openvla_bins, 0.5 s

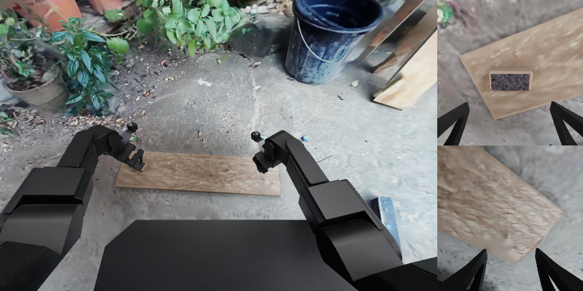R 180 77 737, -1 50 86, 85 -45 27, 59. L -342 47 744, 3 44 90, 92 34 -20, 99. Base. Camera 774, 0 -50 -87

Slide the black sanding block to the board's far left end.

done
